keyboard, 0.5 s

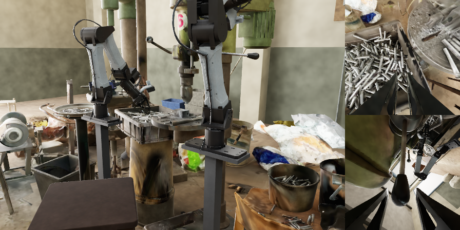R 127 -148 1123, -63 20 75, -48 66 -58, 58. L -128 297 1466, 65 75 14, 19 3 -98, 22. Camera 486, 0 22 97, 100 0 0

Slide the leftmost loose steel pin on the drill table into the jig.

L> d15 r17 s65 i1 q5 l3 z5
